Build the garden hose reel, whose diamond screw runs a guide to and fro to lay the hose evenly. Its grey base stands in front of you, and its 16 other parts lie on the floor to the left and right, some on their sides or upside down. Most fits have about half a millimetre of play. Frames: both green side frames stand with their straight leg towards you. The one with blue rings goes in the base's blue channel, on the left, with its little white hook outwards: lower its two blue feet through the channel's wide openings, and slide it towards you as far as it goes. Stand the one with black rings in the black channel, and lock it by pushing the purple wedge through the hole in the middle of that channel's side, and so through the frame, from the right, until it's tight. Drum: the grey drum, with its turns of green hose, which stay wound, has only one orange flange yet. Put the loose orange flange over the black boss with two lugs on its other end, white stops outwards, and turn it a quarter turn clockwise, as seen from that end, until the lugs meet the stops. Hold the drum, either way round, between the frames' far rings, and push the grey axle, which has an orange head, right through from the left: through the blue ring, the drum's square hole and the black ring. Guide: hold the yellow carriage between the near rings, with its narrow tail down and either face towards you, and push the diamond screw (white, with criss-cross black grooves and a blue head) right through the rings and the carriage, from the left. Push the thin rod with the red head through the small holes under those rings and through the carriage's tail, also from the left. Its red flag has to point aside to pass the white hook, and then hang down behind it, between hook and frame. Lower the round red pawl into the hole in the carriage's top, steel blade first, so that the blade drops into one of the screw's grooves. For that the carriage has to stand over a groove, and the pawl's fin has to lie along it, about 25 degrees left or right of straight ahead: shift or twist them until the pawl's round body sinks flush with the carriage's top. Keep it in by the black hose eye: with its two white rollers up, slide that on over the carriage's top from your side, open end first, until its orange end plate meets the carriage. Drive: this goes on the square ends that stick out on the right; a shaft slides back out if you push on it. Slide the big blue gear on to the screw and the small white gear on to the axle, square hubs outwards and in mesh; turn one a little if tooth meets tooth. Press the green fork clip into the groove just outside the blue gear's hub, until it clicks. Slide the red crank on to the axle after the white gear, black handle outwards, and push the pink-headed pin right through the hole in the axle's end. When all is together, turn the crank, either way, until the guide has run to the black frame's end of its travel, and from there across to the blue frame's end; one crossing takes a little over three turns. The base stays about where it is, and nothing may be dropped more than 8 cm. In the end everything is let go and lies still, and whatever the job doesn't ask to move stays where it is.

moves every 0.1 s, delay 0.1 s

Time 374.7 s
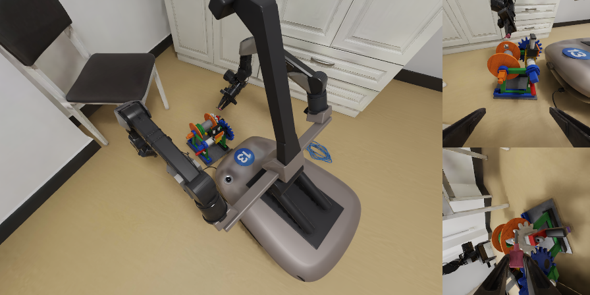C557 R498701449436554445566575498019 L445705381551571549569500428095

R498499499486509495490
R499499499485508494490
R498499499485508494490
R498499500485508494490
R498498499485508494490
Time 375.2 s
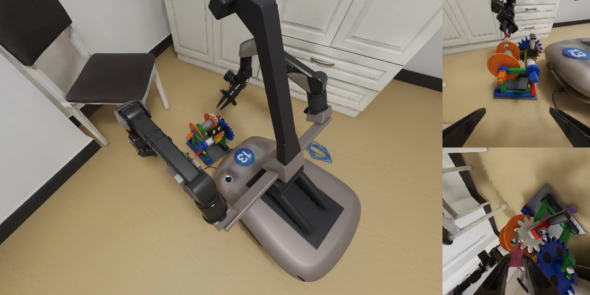C557 R497700448434547441571564471019 L445705381551571549569500428095

R499498500485508493490
R499498499485507494490
R499497499484506494490
R500498499484506493490
R500498500484506493490
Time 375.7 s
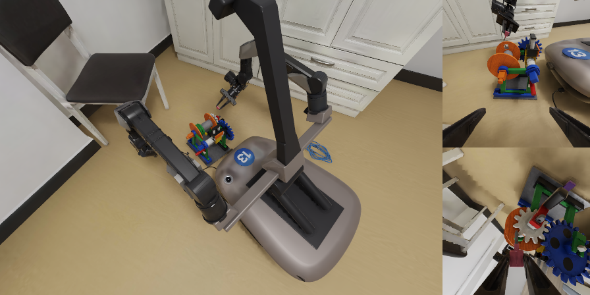C557 R496698448432538438573543446019 L445705381551571549569500428095

R500498500485506493490
R500498500485505493490
R500498499484504493490
R500498499484504493490
R501498500484504493490
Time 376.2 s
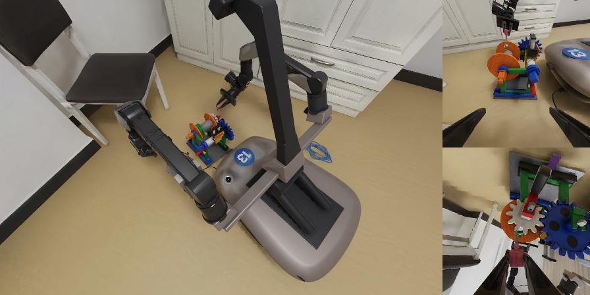C557 R496696448430528434571515431019 L445705381551571549569500428095

R501498499484504492490
R501498499484503492490
R502500499485502493490
R502503500486502493490
R502510499492502495490
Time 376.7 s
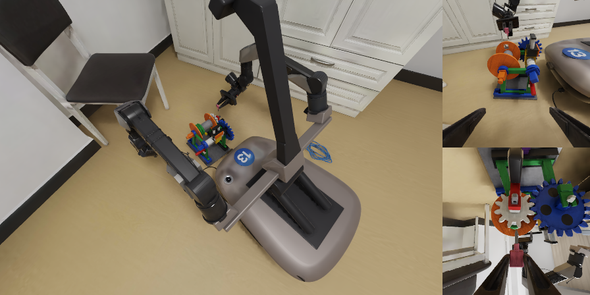C557 R496695447430519431567485428019 L445705381551571549569500428095

R502515498
R502515498
R502513499
R501508499
R501507501
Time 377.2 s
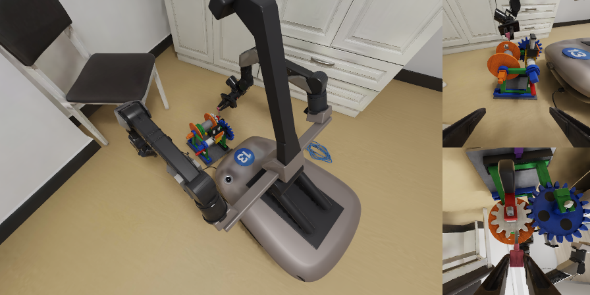C557 R497701447430519431567482427019 L445705381551571549569500428095

R501506502501500501490
R501505502
R501505502500500501490
R501506503
R501505502
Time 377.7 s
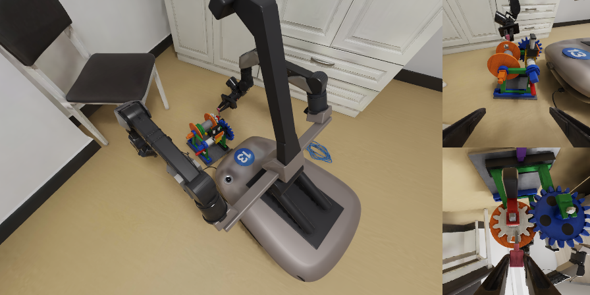C557 R497703448430518431567485427019 L445705381551571549569501428095

R501503501
hold
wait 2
R499501497501500502490
R498503495501499503490
R498503495
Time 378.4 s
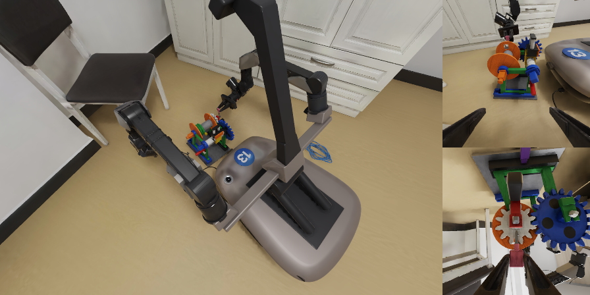C557 R497703448429517432567487427019 L445705381551571549569501428095

R499505496500500501490
R498505497
R500505497
R501505497
R499504498500499501490
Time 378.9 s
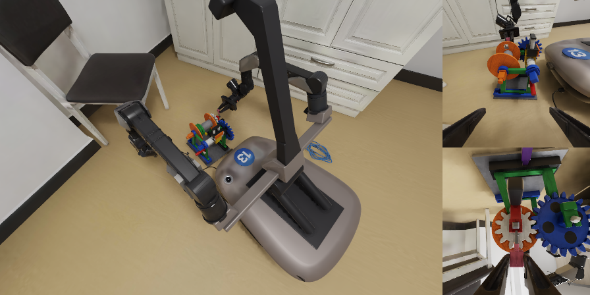C557 R497706448429517432567488427019 L445705381551571549569501428095

R499504498
R500505500501500500490
R502506502
R501505502
R501505500
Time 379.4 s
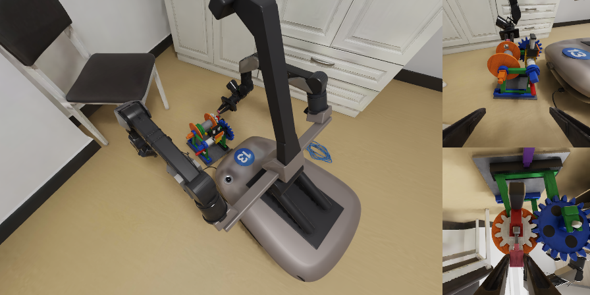C557 R497707448429517432568489427019 L445705381551571549569501428095

R500506499
R501507498
R501509498
R501507498
R500506498
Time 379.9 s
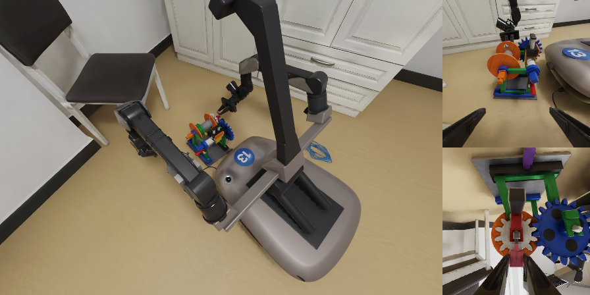C557 R497709448429516431568489427019 L445705381551571549569501428095

R500505499
R500505499
R500503499
hold
hold
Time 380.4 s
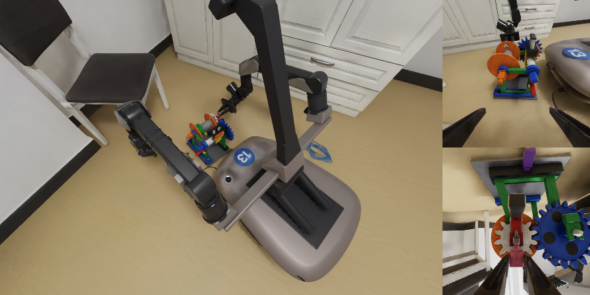C557 R497711448429516431568489427020 L445705381551571549569501428095

hold
R500501499500501499518
R500501499500501499518
R500500499500500500515
hold
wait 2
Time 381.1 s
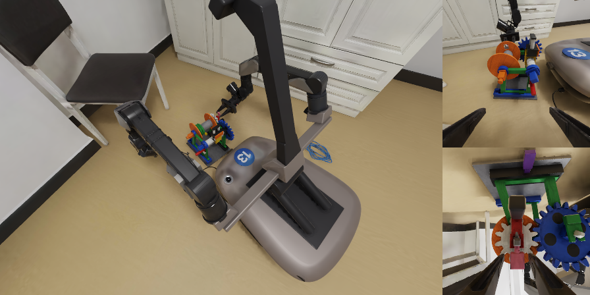C557 R497711448429517432567489427035 L445705381551571549569501428095

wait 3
R506498506
R513496512
R519496521
R521494527
R516508521506502496500
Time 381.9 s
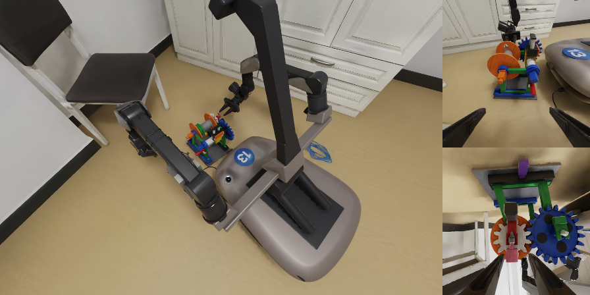C557 R505711452430518431568489428035 L445705381551571549569501428095

R510519514511502494500
R506519506509501495500
R502517500507500496511
R501517496507500496511
R500515495506499497506
